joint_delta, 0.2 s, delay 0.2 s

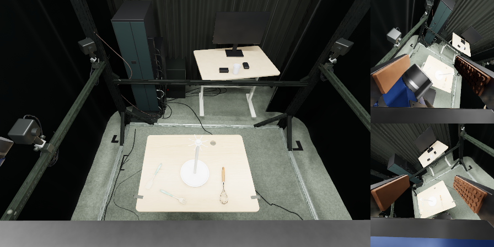R joints 87 -56 -153 -84 -123 -114, 330 -509 1008, 77 4 -63, -33 -83 -45, 75. L joints -116 -78 -152 111 -151 153, 284 484 945, 75 -7 -66, 29 -86 42, 75. Torso joints 447. Base. Camera 24 1 1226, 64 0 -77, 0 -100 -1

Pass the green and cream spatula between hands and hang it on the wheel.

B520499500
